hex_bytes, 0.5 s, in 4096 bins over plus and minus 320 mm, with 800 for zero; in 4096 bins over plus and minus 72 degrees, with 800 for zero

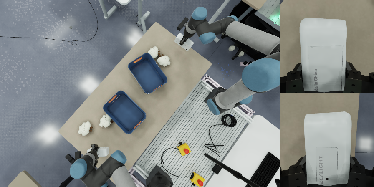R 333 966 544, 0 100 -1, 63 1 78, 43. L -289 967 -261, 1 100 0, -6 0 100, 43. Camera 1071, 0 99 14, 100 0 0

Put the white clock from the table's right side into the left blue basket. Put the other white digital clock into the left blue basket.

802800752800800800F598037FC755800800800F6B
